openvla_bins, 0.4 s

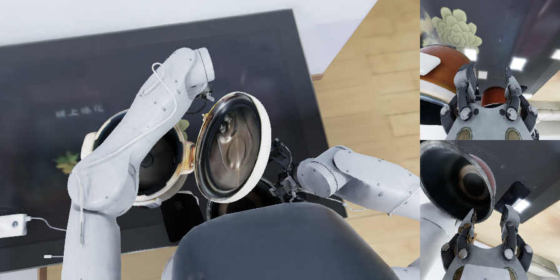R 201 133 835, -22 28 93, 80 -49 34, 55. L -44 -127 908, 0 14 99, 95 -31 4, 58. Camera 1027, 0 -27 -96

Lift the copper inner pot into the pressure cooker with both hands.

128 135 145 128 128 130 94 128 128 128 128 128 128 122
